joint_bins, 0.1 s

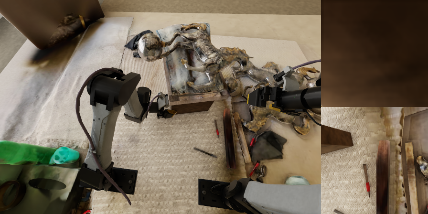R joints -30 95 70 -57 -23 -25, 316 -323 247, 32 28 -91, 0 -96 -30, 94. L joints -12 145 47 64 62 29, 350 -6 72, 20 -94 -26, -98 -21 2, 40. Camera 61 1 696, 42 9 -90, 12 -99 -5

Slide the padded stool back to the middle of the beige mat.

126 134 121 138 121 123 255 129 127 129 122 130 133 79
